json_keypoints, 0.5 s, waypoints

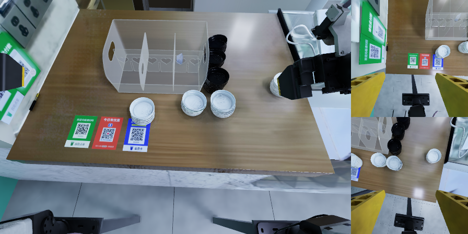R 292 -262 271, 45 7 -89, 17 -99 1, 94. L 273 352 301, 46 -1 -89, -1 -100 0, 94. Camera 59 4 557, 47 1 -88, 1 -100 0
{"right": {"points": [238.3, -270.6, 378.0, 282.4, -206.1, 270.6, 301.9, -318.4, 271.6]}, "left": {"points": [217.9, 352.7, 407.4, 272.3, 294.5, 301.1, 273.8, 408.5, 300.5]}}

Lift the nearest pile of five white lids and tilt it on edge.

{"right": {"points": [285.0, -104.0, 313.0, 290.1, -34.7, 199.8, 356.3, -127.4, 203.4]}}
